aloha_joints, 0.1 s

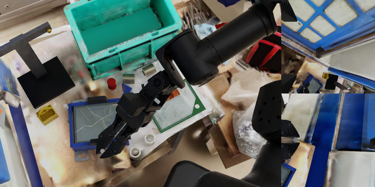R joints -37 -83 65 -135 -57 13 17, 344 -81 138, 24 80 -55, 95 -32 -4, 11. L joints 136 39 -171 -117 -164 69 47, 265 227 540, 56 -11 -82, -18 -98 1, 108. Camera 178 19 1032, 16 -31 -94, -88 -47 0
[2.366, 0.675, -2.978, -2.050, -2.864, 1.203, 0.812, 1.00, -0.642, -1.445, 1.132, -2.348, -1.003, 0.234, 0.301, 0.10]

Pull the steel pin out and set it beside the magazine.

[2.366, 0.675, -2.978, -2.050, -2.864, 1.203, 0.812, 1.00, -0.648, -1.329, 1.140, -2.307, -0.970, 0.292, 0.260, 0.00]
